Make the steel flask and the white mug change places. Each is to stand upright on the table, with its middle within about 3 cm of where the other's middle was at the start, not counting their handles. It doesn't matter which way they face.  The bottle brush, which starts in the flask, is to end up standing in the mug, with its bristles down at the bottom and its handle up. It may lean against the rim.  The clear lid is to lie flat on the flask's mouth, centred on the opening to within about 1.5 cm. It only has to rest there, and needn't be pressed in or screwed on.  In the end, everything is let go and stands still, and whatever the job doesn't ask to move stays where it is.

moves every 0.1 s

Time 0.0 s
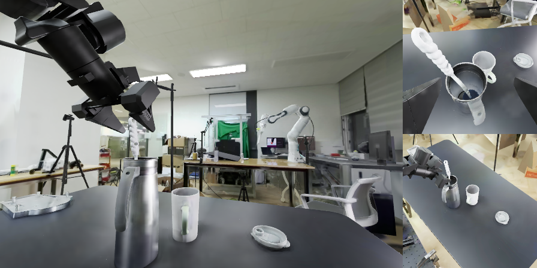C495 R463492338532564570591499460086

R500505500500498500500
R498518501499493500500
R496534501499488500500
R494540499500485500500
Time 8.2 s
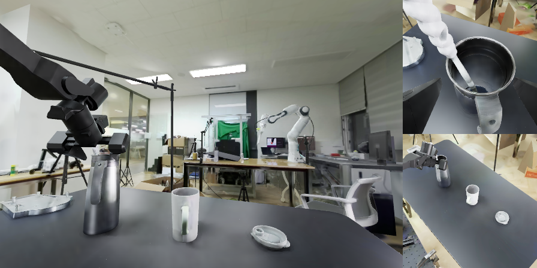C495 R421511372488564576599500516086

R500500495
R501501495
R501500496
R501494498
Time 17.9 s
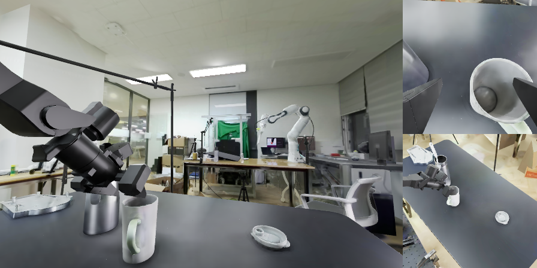C495 R454532352529567568594493467085

R499488498
R500493499
R500497500
hold
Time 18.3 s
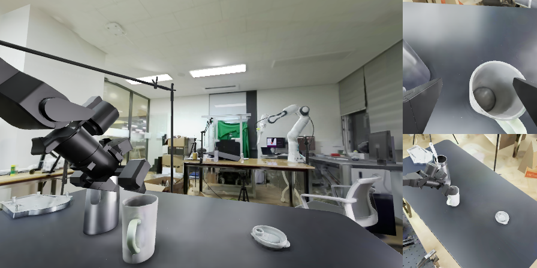C495 R454529352529567568594493467085

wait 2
R479494503506491501500
R441483503516475502500
R429482500517470503500
R459489498510483502500
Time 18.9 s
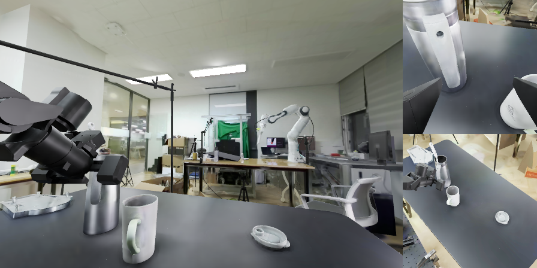C495 R434524352505554584600499495085

R491498498502496500500
hold
hold
hold
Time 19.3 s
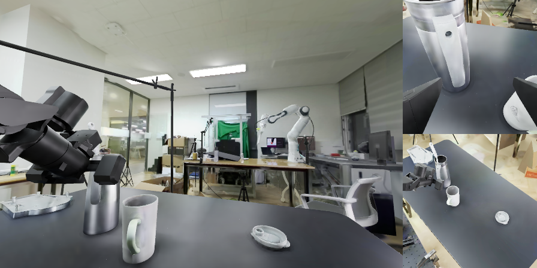C495 R434524352504554584600499496085

hold
R493489513505496501500
R477468537514488501500
R463453554521482501500
R466459545518484501500
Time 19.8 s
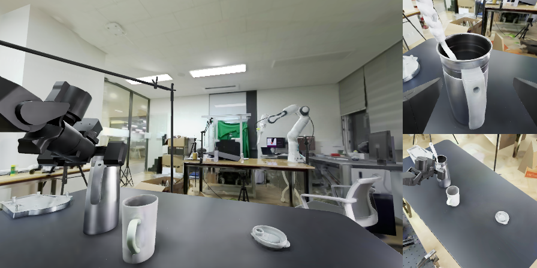C495 R424511367489536593599500512085

R483481520509492500500
R496497504
R500503500
hold
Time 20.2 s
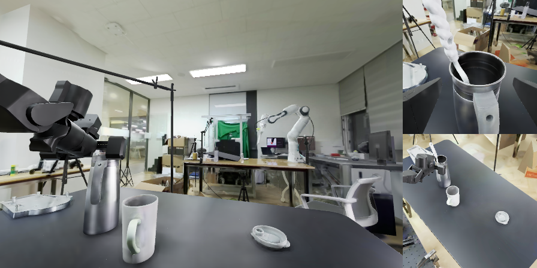C495 R422508370485532594599499516085

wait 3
R500504505
R500508509
R500507510
R499503511
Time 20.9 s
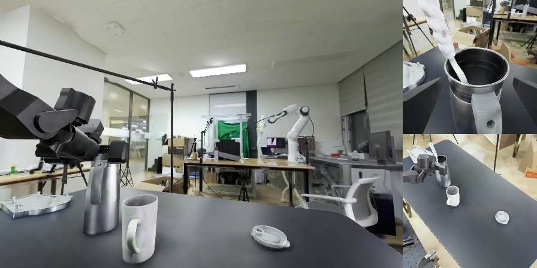C495 R422511373485532593599499516085

R498499512
R497498512
R498499511
R499499510
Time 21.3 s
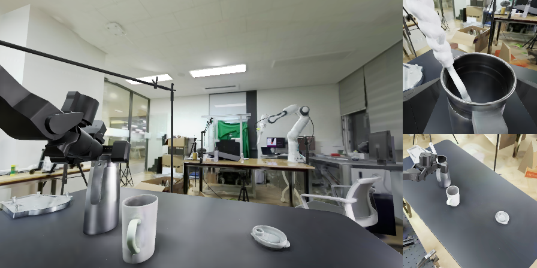C495 R421511377485532593599499516085

R499498509
R498499508
R499499506
R500500503500500500476
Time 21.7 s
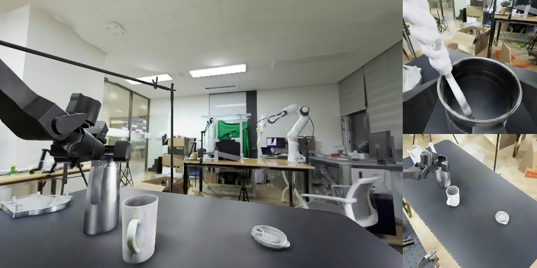C495 R420511380485532593599499517083

R500500501500500500476
R500500500500500500483
R501500500500500500483
R501499501500500500483
hold
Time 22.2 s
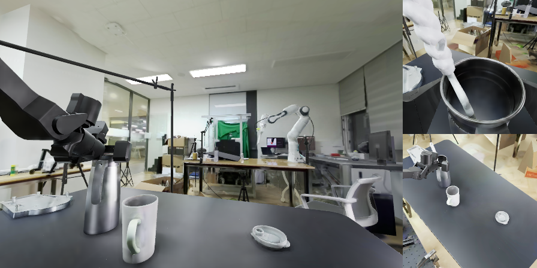C495 R420511380484532593599499517079

R500493500
R500488500
R500483500
R500481500
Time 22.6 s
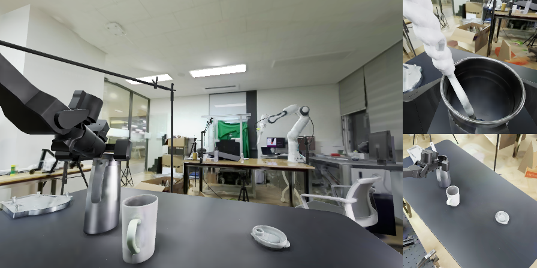C495 R421510380485535592599499516079

R499482500
R499488500
R499493500
R500494501
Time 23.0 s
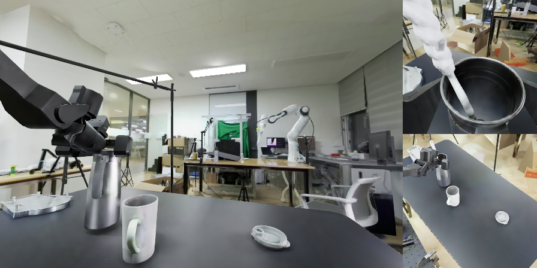C495 R421508380485535593599499516079

R499494501
R499495500
R500496500
hold
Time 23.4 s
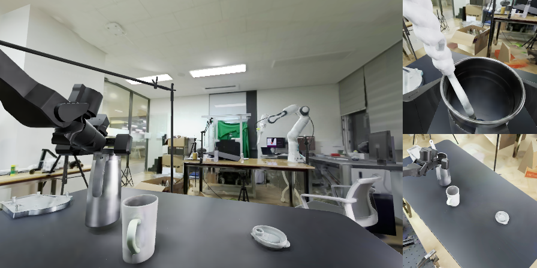C495 R421506380485534593599499516079

hold
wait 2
R516498504500505500490
R554493511500514501490
R599488513500526501490
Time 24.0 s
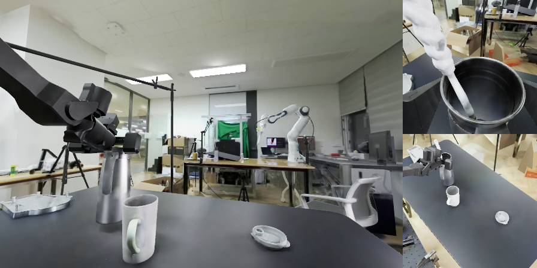C495 R434504383496533594600500504079

R626485506500532500490
R620486495500530499490
R582491491500520500490
R533496495500509500490
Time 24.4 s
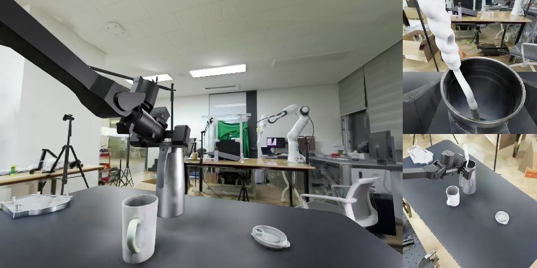C495 R475500381530533589595498468079

R504500500
R498501501
hold
hold
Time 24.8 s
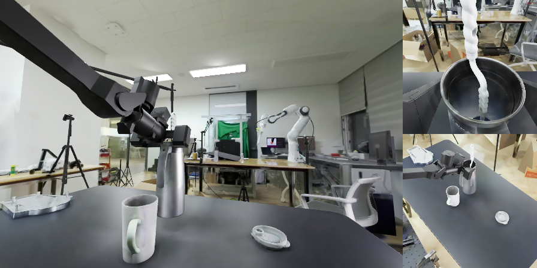C495 R475500382530533589595499469079

hold
hold
hold
hold
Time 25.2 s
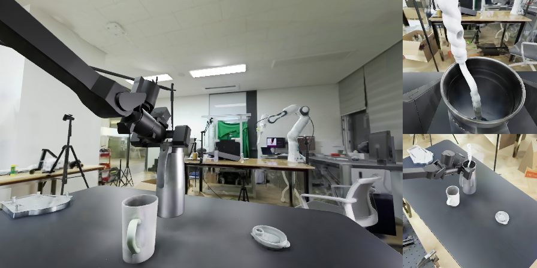C495 R475500382530533589595499469079

hold
hold
hold
hold
R516507489500507500490
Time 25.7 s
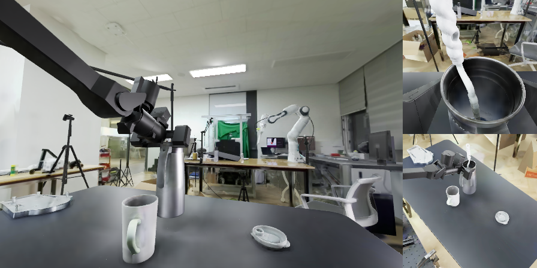C495 R475500381531533589595499468079

R545519466500521501490
R553523457500525501490
R531513474500515500490
R506502494500503500490
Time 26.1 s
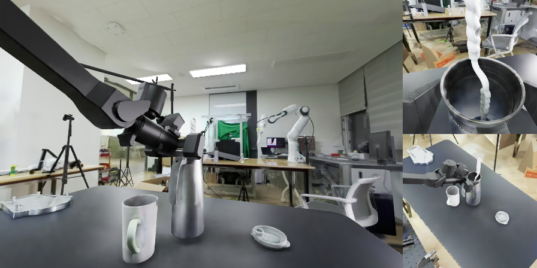C495 R490507369551534579584499446079

R497498502
hold
hold
hold
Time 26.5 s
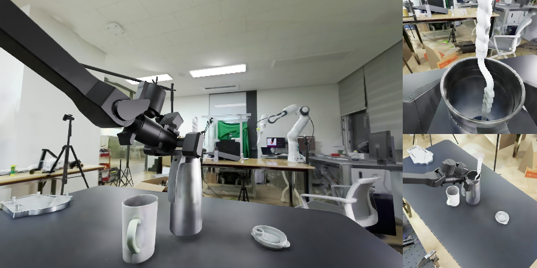C495 R490506370550534580585499447079

hold
hold
hold
R500506500
R500512500
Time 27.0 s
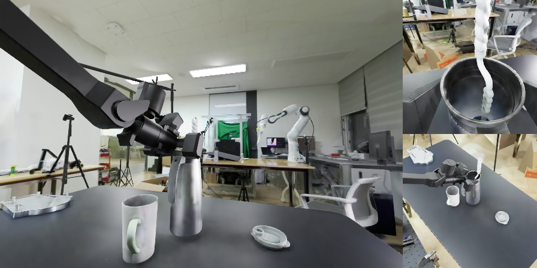C495 R490507370550534580585499447079

R500515501
R500517501
R500511500
R500504500501500500514
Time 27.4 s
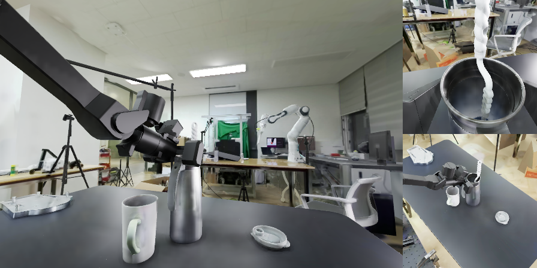C495 R490511370551533580585499447079

R500504500500500500508
R500503500499500500507
R499505499
R499507499
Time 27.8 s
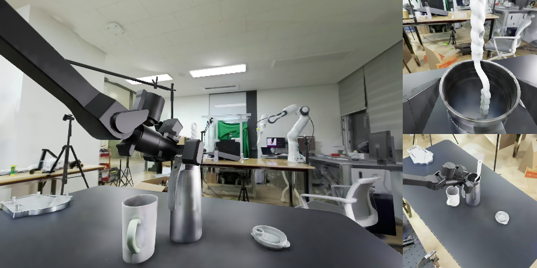C495 R490510370551531580585499447086

R500505500
R497502495
R495501491
R493501490
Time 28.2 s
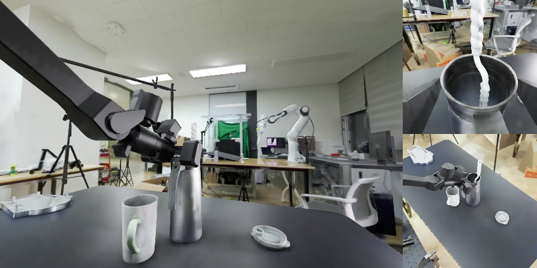C495 R489511368551532580585499447086

R494501492
R494501492
R495500493
R496500493
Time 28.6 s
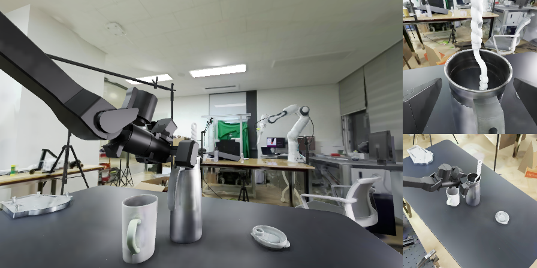C495 R486511365551532580585499447086

R496500494
R496501495
R497501496
R499495497
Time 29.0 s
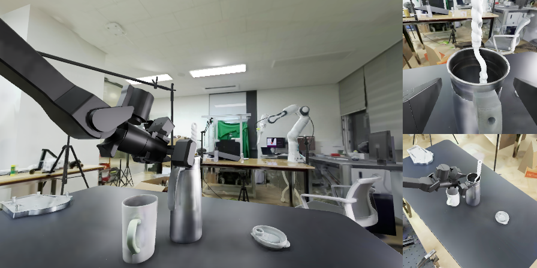C495 R485510363551532580585499447086

R499489499
R499485500
R500491500
R500496500
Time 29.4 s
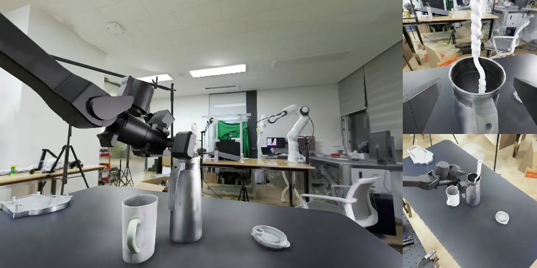C495 R485506363551532580585499447086

hold
hold
hold
R507487512503500495500
R521463532508501486500
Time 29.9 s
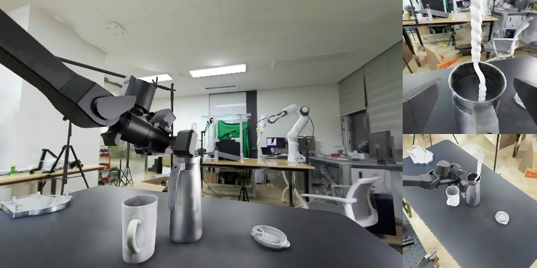C495 R487502366552527581584497446086

R523457537510502483500
R513475520506502490500
R503495505
hold
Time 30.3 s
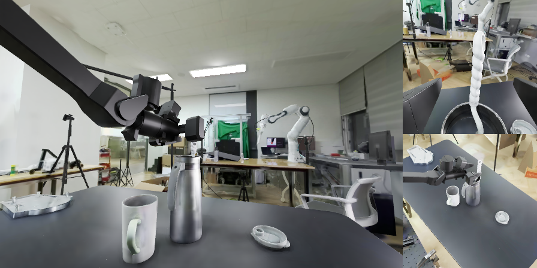C495 R492494374556515581583490445086

hold
hold
R502501504500500501473
R504501506500499501473
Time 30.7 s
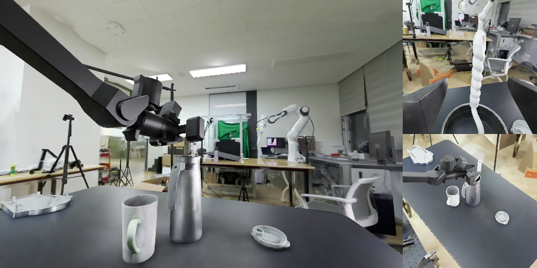C495 R493494375556515581583490445061

R504502507500499501488
R504501507500500500509
R503501506
R502501506
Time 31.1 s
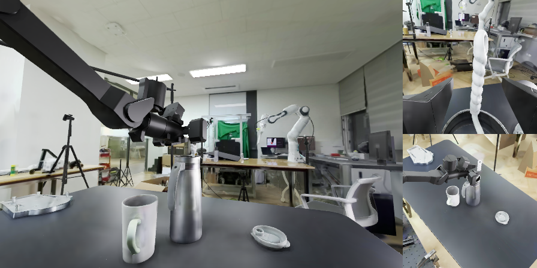C495 R494494377556515582583491445058

R502501505501500501500
R502500505
R502500505
R502500504
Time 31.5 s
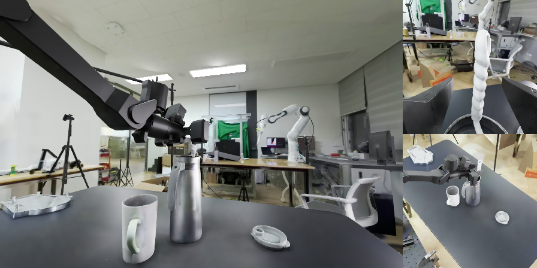C495 R495495379556515582583492445058

R501501502500500500460
R500501500500500500460
R500501500500500500460
R500501500500500500477
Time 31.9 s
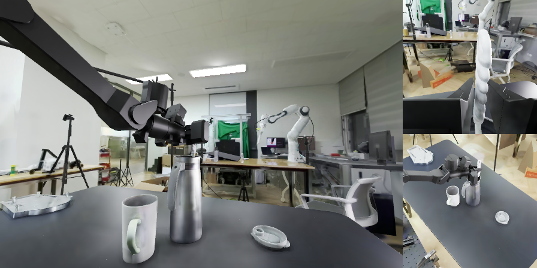C495 R495495379556515582583492445010

R500500500500500500490
R500500500500500500490
R500501500499500500490
R500494500
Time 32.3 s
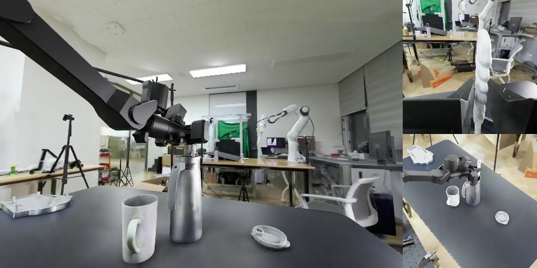C495 R495495379556515582583492445010

R500488500
R499488500
R499493499
R499497500
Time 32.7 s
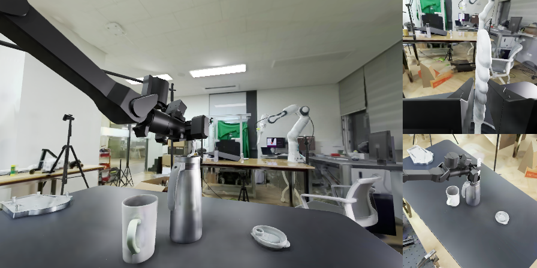C495 R495492379556516582583492445010

hold
R500498500
R500498500
hold
R497469496505500498490
R492414485512500493490
R488397479515500491490
R492440486509500495490
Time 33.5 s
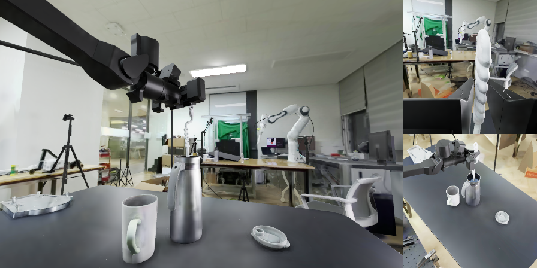C495 R492463374556498583582493444010

R498489496
R501505501
hold
hold
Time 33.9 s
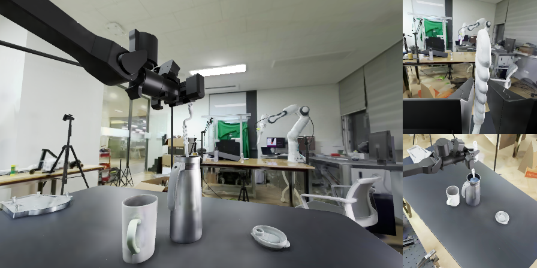C495 R492462374556499583582493444010

R500493500
R499475498502500498490
R496451494505500497490
R493436490506500496490
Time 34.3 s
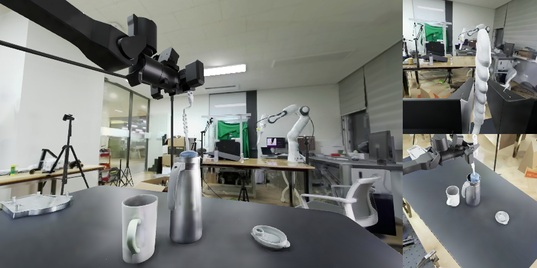C495 R491449373556494582582493443010

R490434486506500496490
R490445484505500497490
R493464488503500498490
R497484494
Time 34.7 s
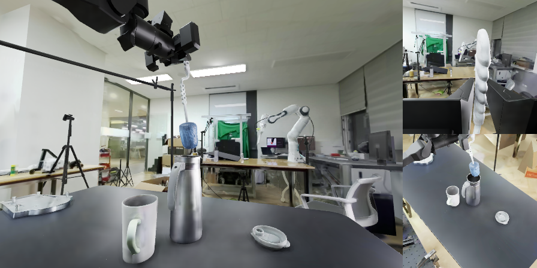C495 R488430368556487582582493443010

R499497499
hold
hold
hold
R493501496499498501490
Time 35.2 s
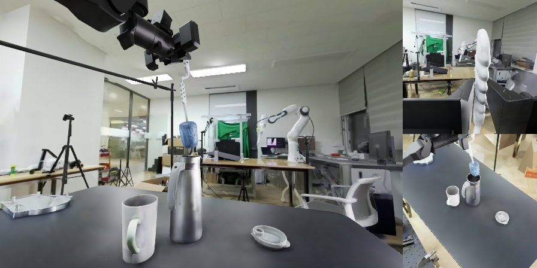C495 R488430368556487582582493443010

R477504485497496502490
R458510471494493502490
R445517460493489503490
R445524457493489503490
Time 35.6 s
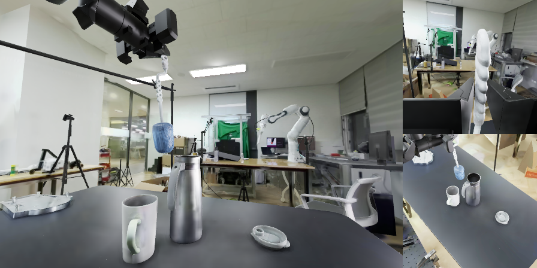C495 R471434356547496588588492453010

R454525461494491503490
R471518474496494502490
R488509489498497501490
R497502498
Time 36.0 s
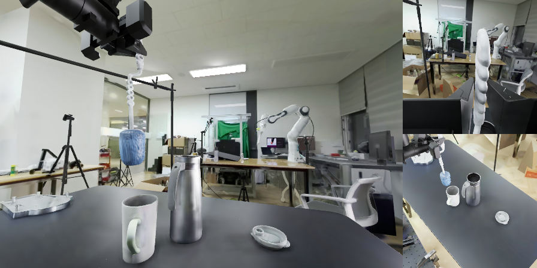C495 R461440347541501591591492460010

hold
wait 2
R501505504
R505521514498500500490
R508544528496500500490
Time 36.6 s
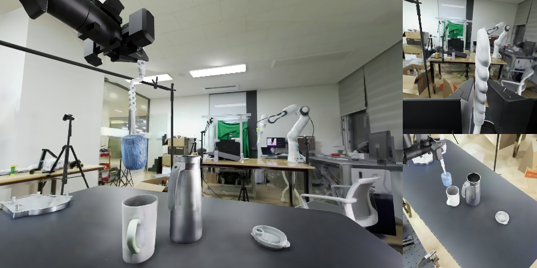C495 R462446350540502592591492460010

R509564535494500501490
R508577534494500501490
R506580527494500501490
R503574518494500501490
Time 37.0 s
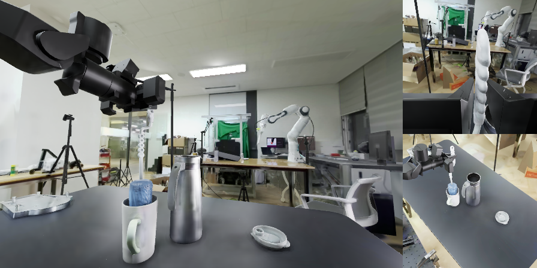C495 R464476362540511591592490461010

R501559509495500500490
R499538504
R499516502
R500503500
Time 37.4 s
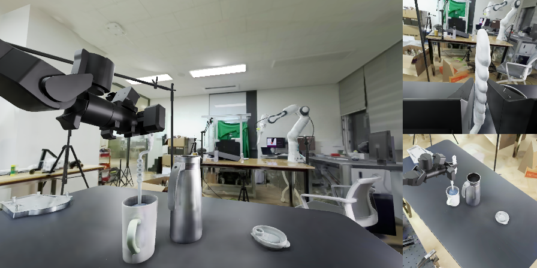C495 R464489364540514591592488462010

hold
hold
hold
R500506503498500501490
R501511506497500501490
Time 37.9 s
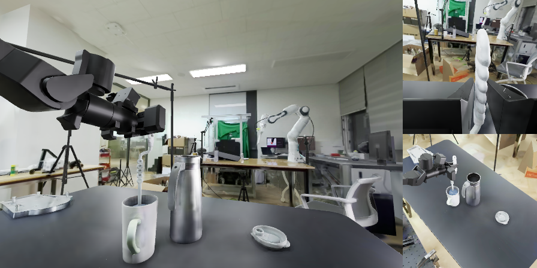C495 R464490364540515591592488462010

R501514507496500500490
R500513507497500500490
R501510506
R501505503499500500540
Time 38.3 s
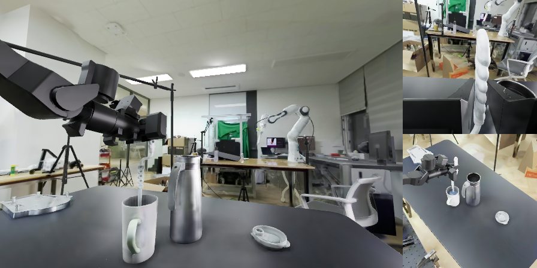C495 R464494367540517590592487462013

R500503501499500500540
R500503500499500500540
R500500500500500500526
R501501500499501500507
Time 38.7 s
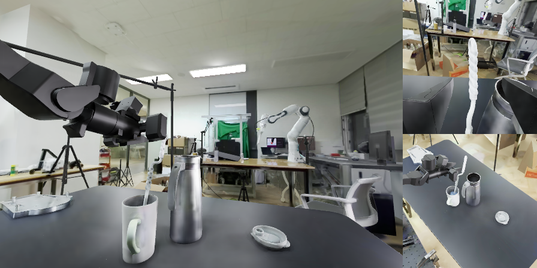C495 R464495367539519590592487462058

R500501500499500500505
hold
hold
hold
